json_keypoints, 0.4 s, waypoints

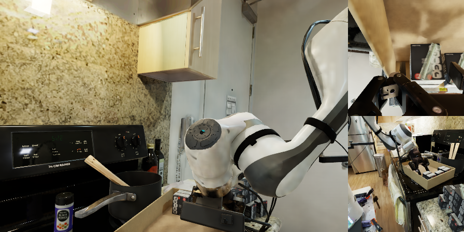R 481 -83 57, 6 -71 -70, 100 7 0, 64. Camera 330 532 325, 46 -89 0, -89 -46 5
{"arm": {"points": [474.2, 2.3, 141.1, 438.9, -86.5, 57.2, 522.7, -80.3, 57.4]}}

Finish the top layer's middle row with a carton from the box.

{"arm": {"points": [476.6, -7.7, 137.1, 441.9, -96.6, 53.2, 525.0, -90.1, 53.3]}}
